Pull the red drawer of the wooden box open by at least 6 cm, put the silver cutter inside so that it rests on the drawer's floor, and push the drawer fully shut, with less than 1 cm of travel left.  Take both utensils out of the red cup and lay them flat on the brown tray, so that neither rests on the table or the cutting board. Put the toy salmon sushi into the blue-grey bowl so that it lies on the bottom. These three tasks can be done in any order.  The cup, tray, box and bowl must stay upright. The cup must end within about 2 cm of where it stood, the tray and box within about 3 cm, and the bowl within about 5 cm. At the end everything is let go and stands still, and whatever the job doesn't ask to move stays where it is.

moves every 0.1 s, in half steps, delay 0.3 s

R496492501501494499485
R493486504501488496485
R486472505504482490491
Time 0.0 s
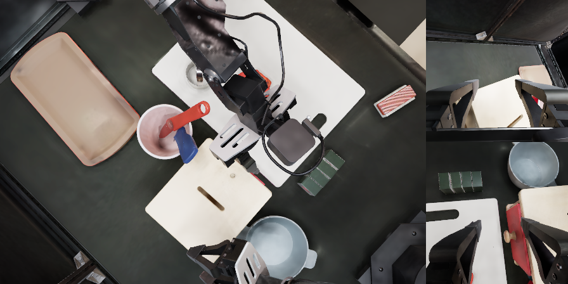C585 R524657256535578449428488432054 L491649214415553508529558424053

R483454505503478486500
R480438505503474480500
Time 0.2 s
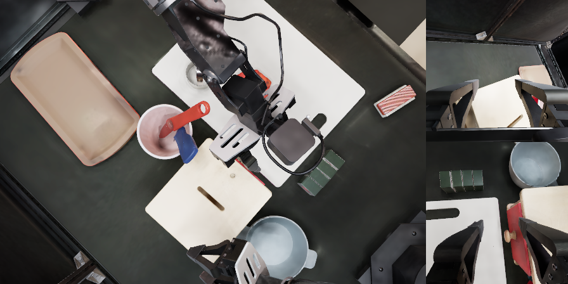C585 R524658257537580452431489429040 L491649214415553508529558424053

R477436508505474479500
R473434512506470477500
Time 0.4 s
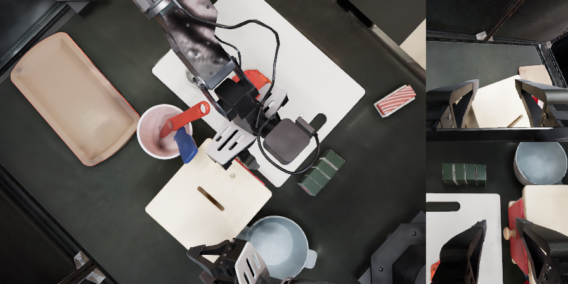C585 R522657257542580456437491423039 L491649214415553508529558424053

R470434518507466476500
R459430524509456472500
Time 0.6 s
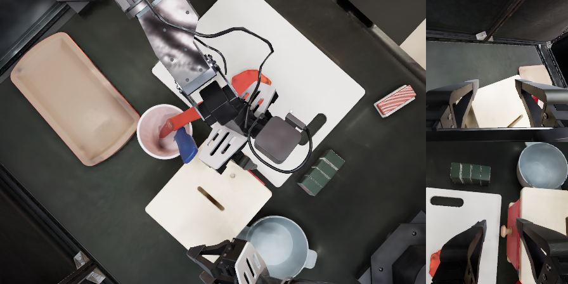C585 R520654258550578462445494417039 L491649214415553508529558424053

R449426528512448469500
R439428532513442468500
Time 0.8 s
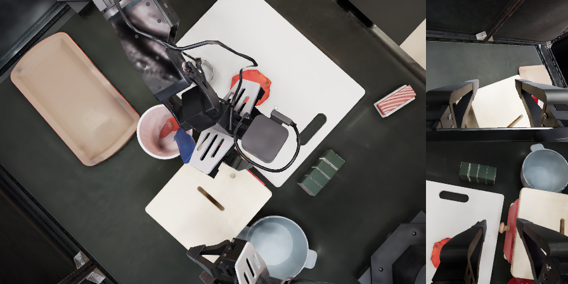C585 R517650259557576470455498411039 L491649214415553508529558424053

R435424530512440466500
R433436534509438466500
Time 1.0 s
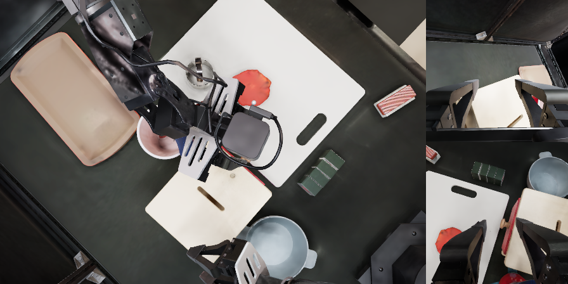C585 R513647261564574479466502406039 L491649214415553508529558424053

R432456533510438468500
R433480534512436469500
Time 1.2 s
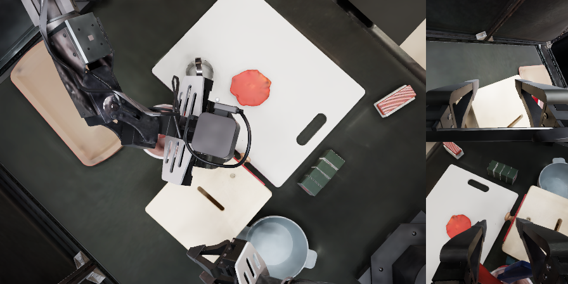C585 R507642263573568494484508402039 L491649214415553508529558424053

R433492534513436470500
R446502528510448476500
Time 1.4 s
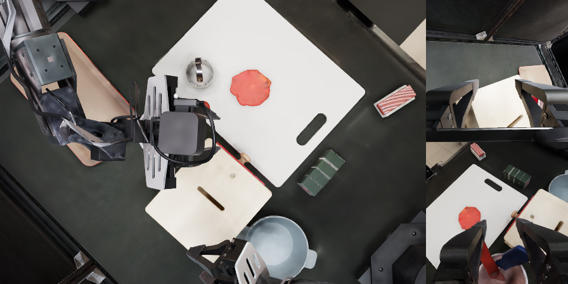C585 R499637267579560514509511401039 L491649214415553508529558424053

R460506519507460482500
R480504511503478489500
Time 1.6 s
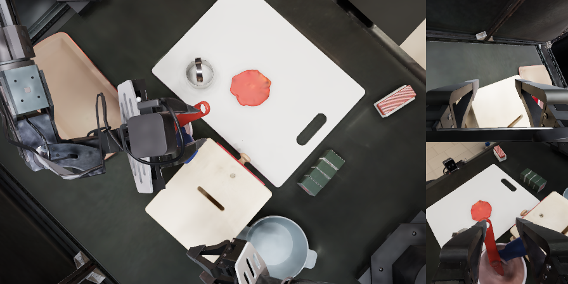C585 R492638270579553532529513405039 L491649214415553508529558424053

R494498506502490493500
R500494500
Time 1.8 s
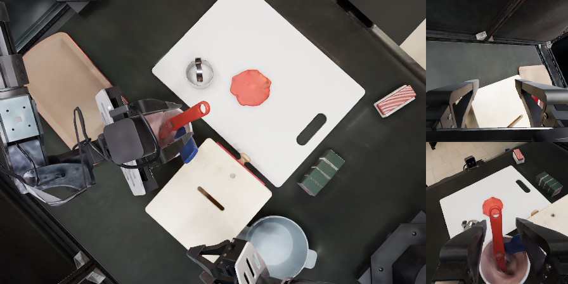C585 R488639271577548543542514410039 L491649214415553508529558424053

R501492499
R504492499
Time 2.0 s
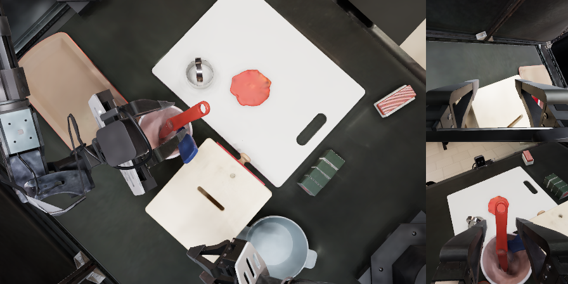C585 R487640272576546546545514412039 L491649214415553508529558424053

R503490500
R504492499
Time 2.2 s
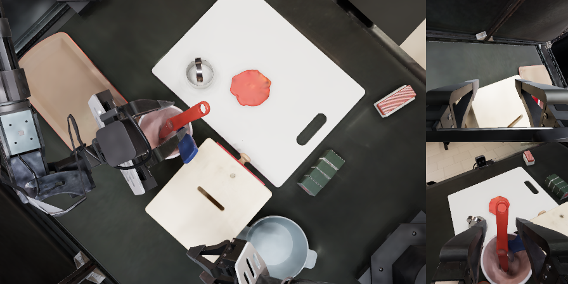C585 R487640272576546546545514412039 L491649214415553508529558424053

R501496499
hold
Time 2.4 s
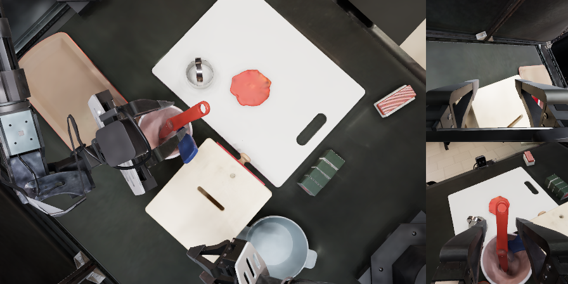C585 R487639272576546546546513412039 L491649214415553508529558424053

hold
hold
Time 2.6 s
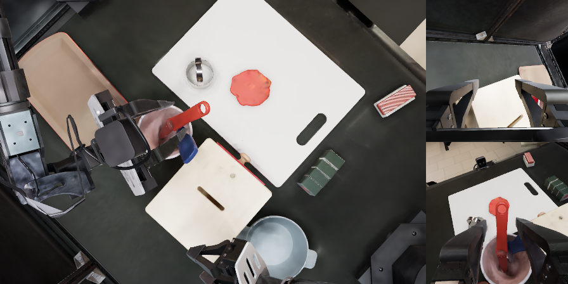C585 R487639272576545546546513412039 L491649214415553508529558424053

R508516506491500514495 L525502517509502494500
R518534510485500528495 L549502536519506490500
R534552523478500538500 L585498565531510483500
R546560533475500541500 L612498586538514476500
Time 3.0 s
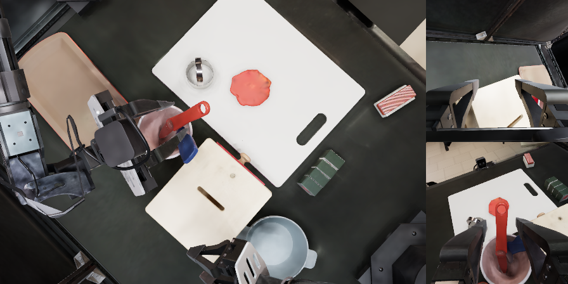C585 R487640271576547546545513412037 L492650214416554508530558425053

R538546530483500528500 L627506599537518469500
R528528523491500514500 L630512599533518465500
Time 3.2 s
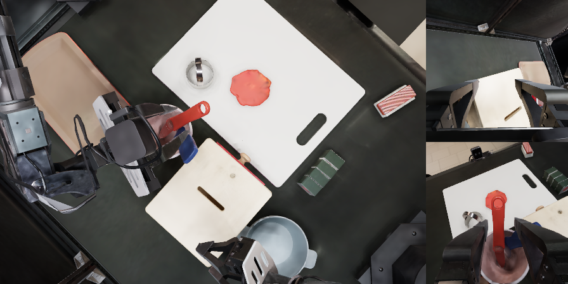C585 R488644271572554543544513411035 L497651217418556512532562428053

R511510514 L632524595523522461500
R501498510 L632530592515524458500
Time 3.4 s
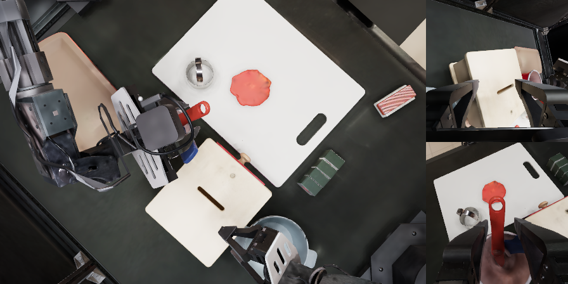C585 R493649274566564539542512410035 L507651225424560523535569436053

R500494508 L629536589509524452500
R500492508 L630538591502526451500
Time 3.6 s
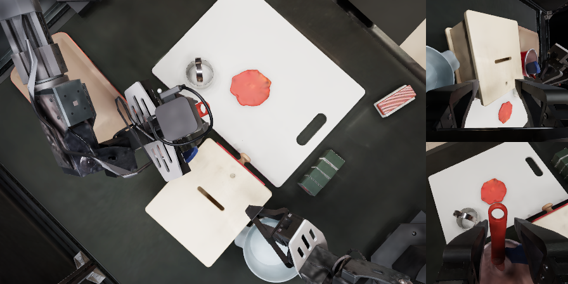C585 R495652275563567538542511410035 L519652234432565533540571443053

R501492507499500501465 L630540588492526449500
R500492508499500501465 L628538588485526450500
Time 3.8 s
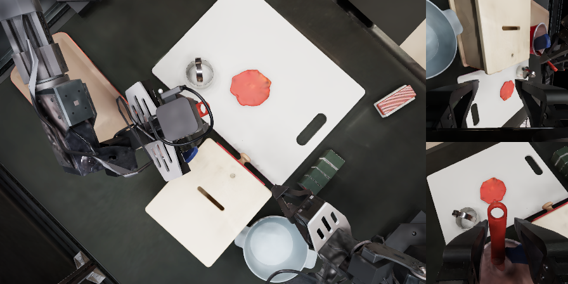C585 R495652275563567538542512410035 L530655242444572541547568444053

R501494507499500501479 L625534588475526454500
R501498504500500500479 L623534589468526459500
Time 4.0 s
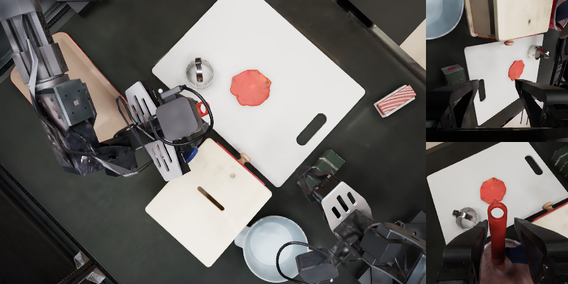C585 R495652275563568538541511410022 L546660251463581545555558440053

R501480501500500500479 L623534589461524466500
R500460500 L623534589457522473500
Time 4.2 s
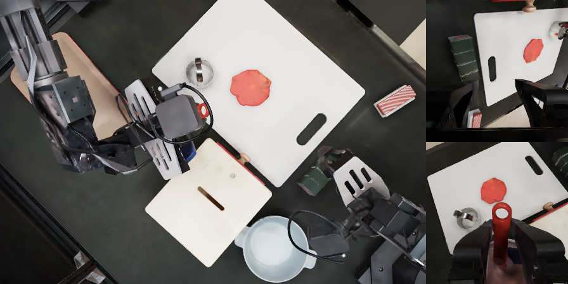C585 R495651276563568537541511410022 L557663258480589542559545433053

R501420499502498493490 L623534586454520484500
R503388497504498487490 L622532588452518494500
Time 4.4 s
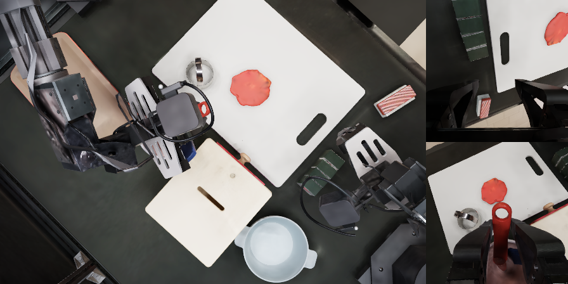C585 R495651276563568538541512410022 L568666266494594532559530425053

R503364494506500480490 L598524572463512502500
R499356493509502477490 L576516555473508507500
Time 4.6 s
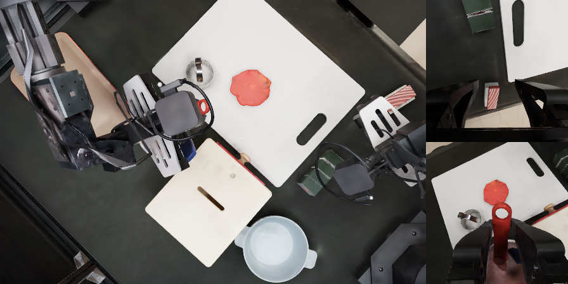C585 R495646277563567539541513410022 L579670273502598519556514419053

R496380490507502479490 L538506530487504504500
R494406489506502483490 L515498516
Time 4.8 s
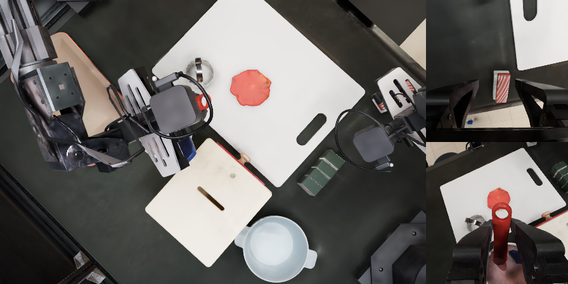C585 R496635278566563541543514411022 L589673279503600505553503415053

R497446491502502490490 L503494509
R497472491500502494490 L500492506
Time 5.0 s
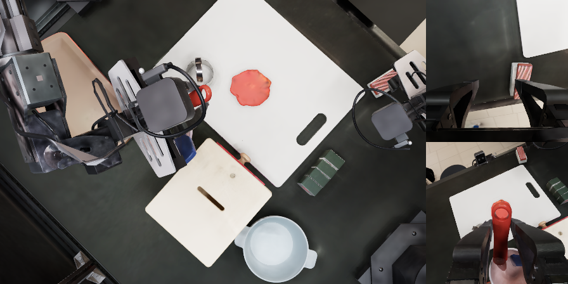C585 R496624278569558543544514411022 L594674282501600499551499414053

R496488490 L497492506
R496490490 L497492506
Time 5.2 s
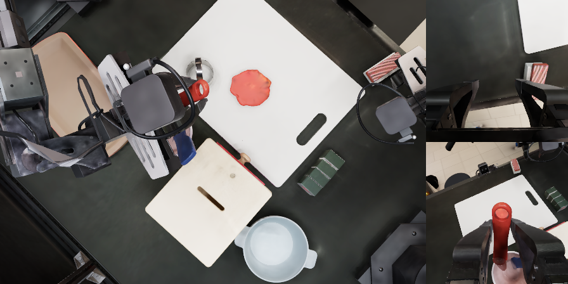C585 R496619278571555544544514411022 L594674282501600499551498414053

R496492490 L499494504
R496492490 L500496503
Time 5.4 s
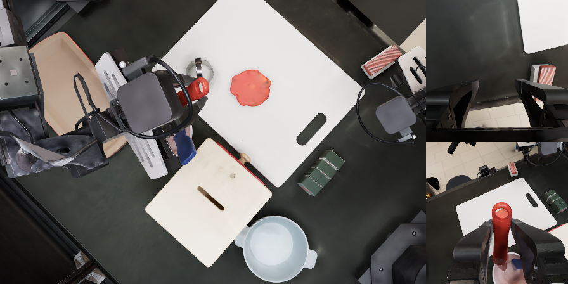C585 R496619278571555544544514411022 L594674282501600499551498414053

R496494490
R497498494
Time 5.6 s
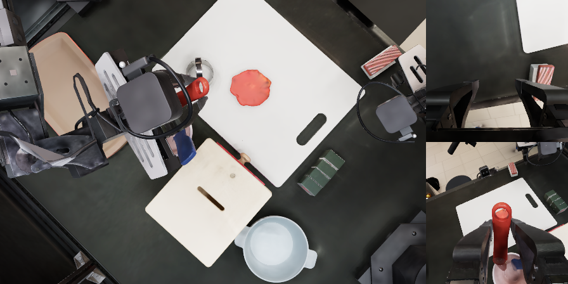C585 R496619278571555544544514411022 L594674282501600499551499414053

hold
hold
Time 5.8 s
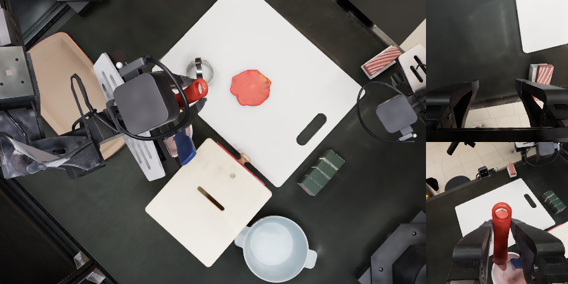C585 R495618277572554543544513411022 L594673283501600499551499414053

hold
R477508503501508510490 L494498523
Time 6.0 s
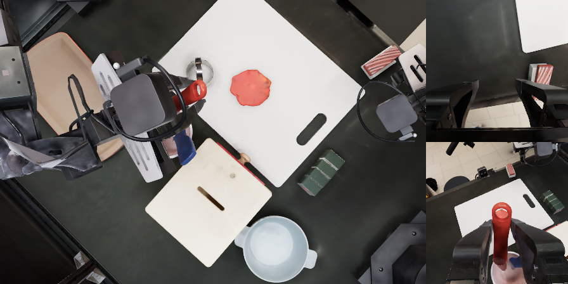C585 R495617277572554543543513411022 L594673283501600499551499414053

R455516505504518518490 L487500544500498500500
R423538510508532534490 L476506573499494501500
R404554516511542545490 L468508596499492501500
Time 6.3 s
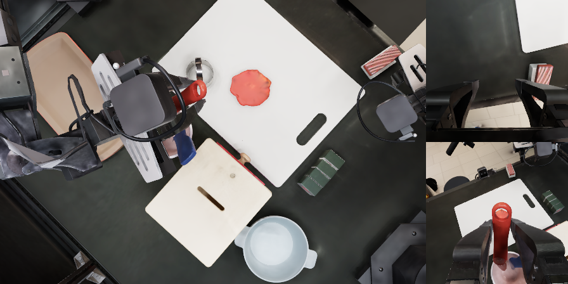C585 R495618277572555542543513410022 L594673284501600500551499414053

R399572517512546550490 L469508586500494500500
R402586517511548551490 L475506566
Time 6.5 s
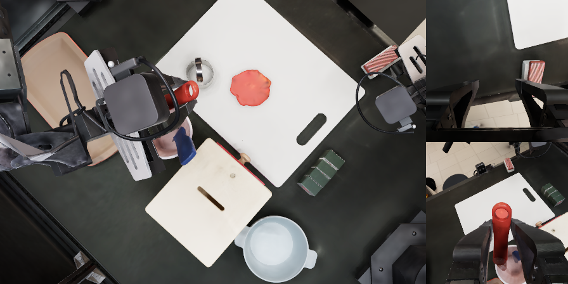C585 R491619277571559539536517408022 L593673288501600500552499414053

R409598516512548552490 L484504535
R412604516512546552490 L493502515
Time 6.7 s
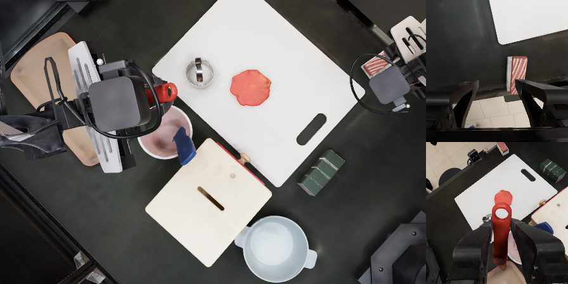C585 R483623278567567531520524405022 L590673296501600500553500415053

R413608517513546551490 L497514503
R412608519513546551490 L499528499
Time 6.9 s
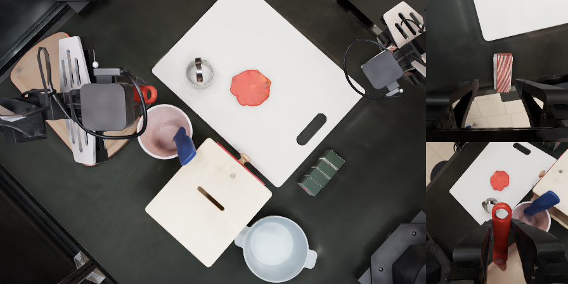C585 R475630279561576524501529404022 L588674302500600500554500416053

R412610519512546552490 L499546499
R412608519512544552490 L500562494
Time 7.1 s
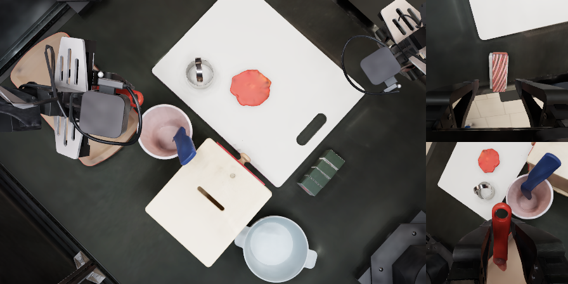C585 R468638280552583519482532407022 L588674303501600500555500416053

R412608519512544552490 L500558492
R411608520513544551490 L500548492
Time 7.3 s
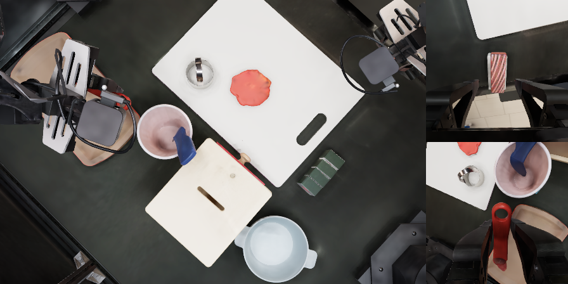C585 R459649281539591514459531414022 L588677304500600501555500416053

R425594517514534543490 L499528490
R442580518512524533490 L499516490
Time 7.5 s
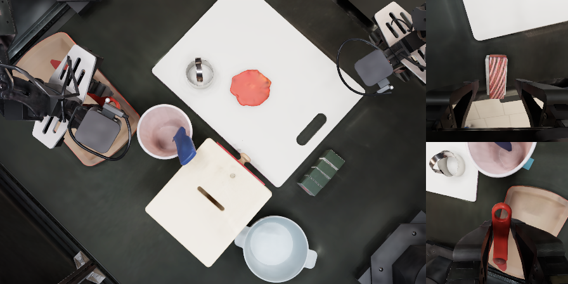C585 R452656282527596512442526423022 L588682304500600501555501416053

R466552514508510520490 L499510490
R481532512507502510490 L499510490
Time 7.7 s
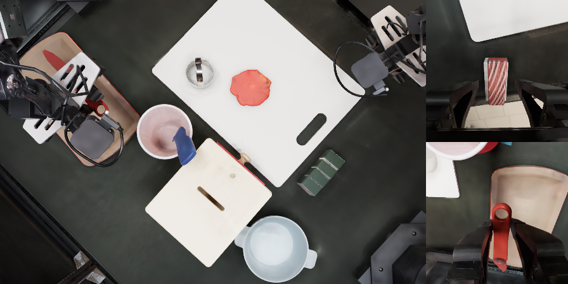C585 R447662282518598511431521430022 L588684304500600501555501416053

R490522513506498506490 L502508490496500499494
R491522514507498504490 L500508492496500499494
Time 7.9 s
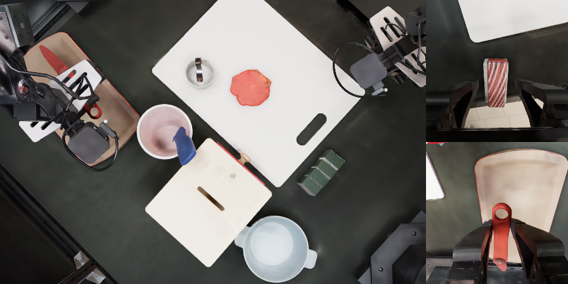C585 R443667283511599512425516436022 L588684304500600501555501416053

R493520513507498504490 L500506492
R494518511506498503490 L499504493
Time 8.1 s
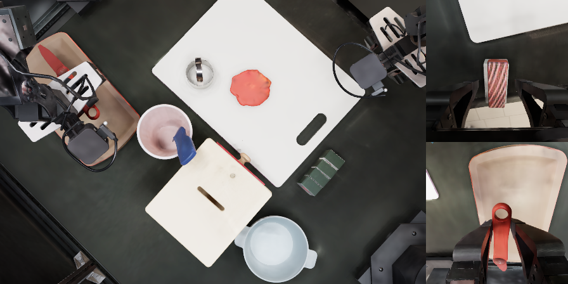C585 R442668283509599512424515437022 L588685304500600501555500416051

R496514510
R497508506
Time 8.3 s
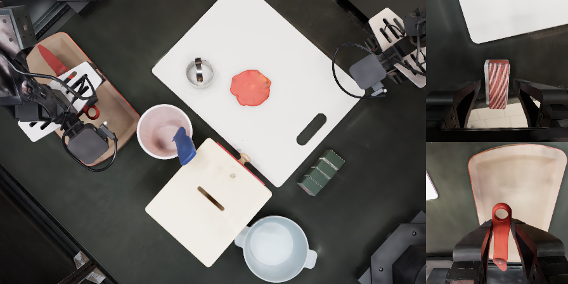C585 R442668283509599513424515437022 L588685303501600500555500416048

R499506504 L500500500500500500460
R500504503 L500500500500500500460
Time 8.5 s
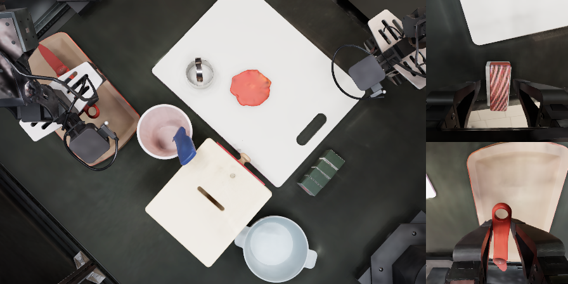C585 R442669284508599514424515437022 L588685303501600499555499416048

L501500501500500500466
L500500500500500500467
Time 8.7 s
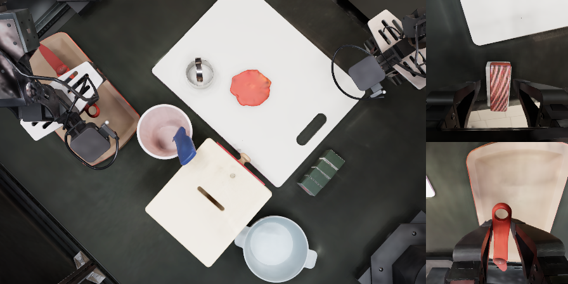C585 R442670284508599515424516437022 L588685303501600499555499416034

L500500500500500500467
L501500501500500500467
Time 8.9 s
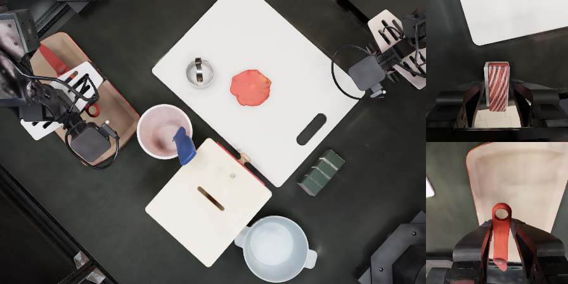C585 R442670284508599515424516437022 L588685303501600499555499416034

hold
hold
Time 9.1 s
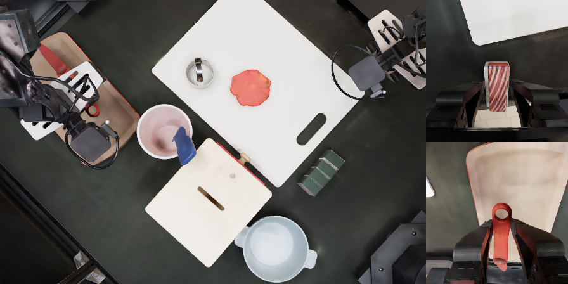C585 R442670284508599515424516437022 L588685303501600499555499416034

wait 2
R503516500507502499490 L497470497500488500490
R507532502513504496490 L496440496500478500490
R510544499513504496490 L482400476501460501490
R507548493507504496490 L467372463506448503490
R504536490 L442402426506442503490
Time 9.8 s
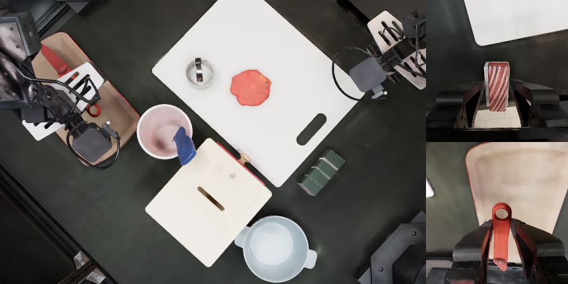C585 R442673285508598519424519438022 L588684301502600496559496420034

R502526490 L426446393504444501490
R502512493 L418478376503446500490
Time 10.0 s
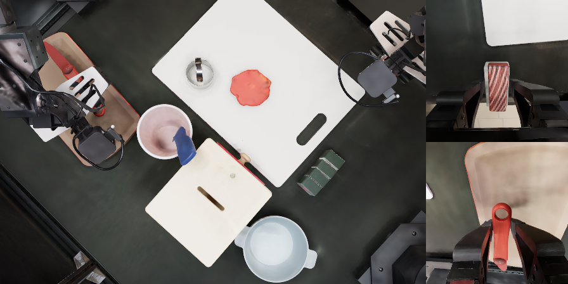C585 R443677286509597522423521439022 L587676300502600497568497427034

R500504497 L417490372501446501490
L421496370501446501490
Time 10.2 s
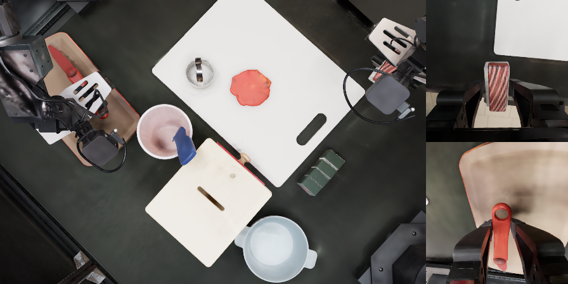C585 R443680285510597522423522440022 L580668291502600498582498443034

L422498372501446501490
R501498499500498497514 L421500370501448501490
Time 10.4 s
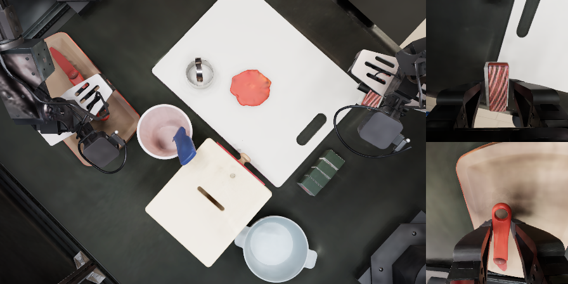C585 R443681285510597522423522440022 L573667280502600499591498458034

R501498499501498499514 L421500370501448501490
R501474499499500499512 L421502370501446501490
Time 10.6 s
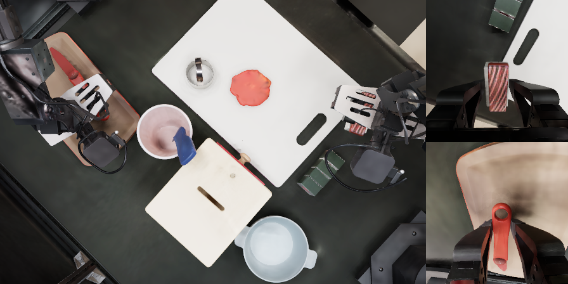C585 R443681285510597522423522440022 L566667269502600499596498473034

R503448494496502496500 L421502370499446501490
R526420481476504481519 L422502372499446501490
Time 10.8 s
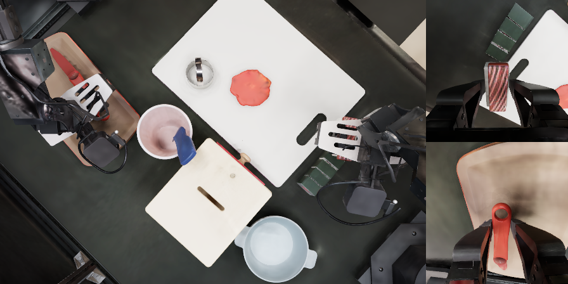C585 R443681285511597522423522440027 L560667261502600500599499485034

R546404469457504467519 L424504370500448500490
R561408465445506458511 L424504370500448500490
